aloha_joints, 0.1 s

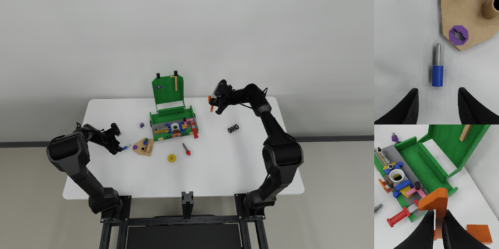R joints 7 99 -83 42 55 -79, 412 -137 269, 37 60 -71, 90 -42 11, 7. L joints 21 106 -49 -32 43 103, 292 337 46, 10 -34 -93, -84 -53 10, 35. Camera -126 -9 991, 50 -1 -87, -2 -100 1
[0.374, 1.847, -0.858, -0.559, 0.751, 1.803, 0.36, 0.122, 1.727, -1.445, 0.737, 0.963, -1.375, 0.07]

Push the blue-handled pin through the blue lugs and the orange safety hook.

[0.350, 1.882, -0.827, -0.620, 0.677, 1.831, 0.36, 0.122, 1.727, -1.445, 0.737, 0.963, -1.375, 0.00]
